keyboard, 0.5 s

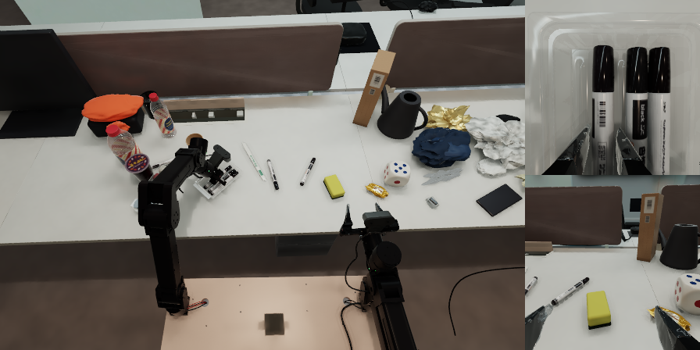R 293 807 395, -7 0 100, 100 0 7, 88. L -202 951 612, 28 92 29, 72 0 -69, 23. Camera 969, -2 84 54, 100 2 0

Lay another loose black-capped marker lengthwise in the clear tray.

L> d25 r49 s4 q3 z19
